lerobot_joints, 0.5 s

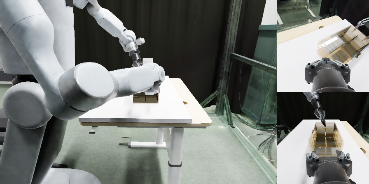R joints -23 79 -39 80 21 -20 -32, 366 292 86, 0 87 -50, 100 0 0, 73. L joints 151 1 -83 -71 -64 3 52, 363 538 91, 36 -46 -81, -59 -78 18, 0. Camera 329 -678 403, 0 95 -31, 100 1 1
{"right_j1.pos": -23.4, "right_j2.pos": 78.7, "right_j3.pos": -39.1, "right_j4.pos": 80.0, "right_j5.pos": 20.8, "right_j6.pos": -19.9, "right_j7.pos": -31.9, "right_grip.pos": 72, "left_j1.pos": 150.9, "left_j2.pos": 0.8, "left_j3.pos": -82.9, "left_j4.pos": -70.6, "left_j5.pos": -63.9, "left_j6.pos": 2.7, "left_j7.pos": 52.2, "left_grip.pos": 0}

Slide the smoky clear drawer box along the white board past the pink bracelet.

{"right_j1.pos": -22.6, "right_j2.pos": 67.5, "right_j3.pos": -38.7, "right_j4.pos": 89.1, "right_j5.pos": 25.1, "right_j6.pos": -19.5, "right_j7.pos": -33.4, "right_grip.pos": 71, "left_j1.pos": 145.7, "left_j2.pos": -4.1, "left_j3.pos": -88.7, "left_j4.pos": -74.3, "left_j5.pos": -52.9, "left_j6.pos": 8.6, "left_j7.pos": 57.4, "left_grip.pos": 13}
